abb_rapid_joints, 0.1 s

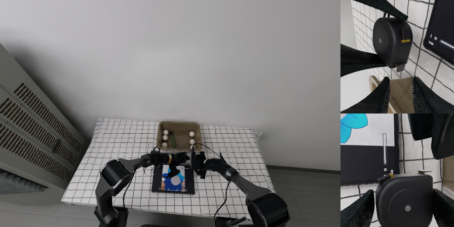R joints 24 90 -44 21 24 -89, 293 -132 79, 32 31 -90, 94 2 34, 61. L joints -37 109 -57 74 -29 42, 314 -66 97, 28 -77 -57, -12 56 -82, 24. Camera -44 13 936, 65 4 -76, 8 -100 1
T_ROB_R: MoveAbsJ [23.9,89.8,-43.8,20.9,24.4,-88.9], vmax, fine, tool0;
T_ROB_R: g_MoveTo 61.2;
T_ROB_L: MoveAbsJ [-36.9,109.1,-56.9,74.1,-29.3,42.4], vmax, fine, tool0;
T_ROB_L: g_MoveTo 24.0;

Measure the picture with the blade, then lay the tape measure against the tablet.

T_ROB_R: MoveAbsJ [23.9,89.8,-43.8,21.0,24.4,-88.9], vmax, fine, tool0;
T_ROB_R: g_MoveTo 51.1;
T_ROB_L: MoveAbsJ [-36.7,112.3,-60.7,75.4,-29.3,41.1], vmax, fine, tool0;
T_ROB_L: g_MoveTo 23.5;
